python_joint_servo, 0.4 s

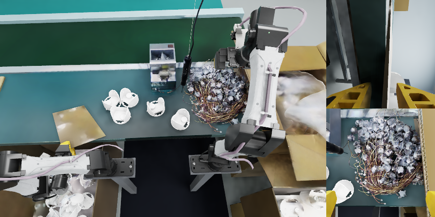R joints -14 77 98 -83 -6 -11, 279 -269 321, 48 0 -88, -2 -100 -1, 94. L joints 103 144 50 -67 76 72, 117 421 0, 100 0 -8, 8 0 100, 24. Camera -199 -1 865, 49 -1 -87, -4 -100 -1
right.servo_j([-0.237, 1.351, 1.709, -1.447, -0.109, -0.191])
right.gripper.move(0.094)
left.servo_j([1.804, 2.518, 0.881, -1.178, 1.326, 1.250])
left.gripper.move(0.024)

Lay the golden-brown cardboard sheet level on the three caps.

left.servo_j([1.796, 2.501, 0.875, -1.177, 1.329, 1.244])
left.gripper.move(0.014)
